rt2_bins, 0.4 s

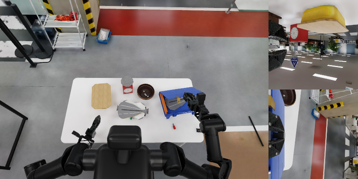R 488 -454 300, 86 14 -48, 17 -99 2, 14. L 355 218 145, 93 -37 0, 0 0 100, 20. Camera -88 -32 1374, 49 -2 -87, 0 -100 2

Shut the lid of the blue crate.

0 100 124 94 134 97 127 255 128 128 128 128 128 128 199
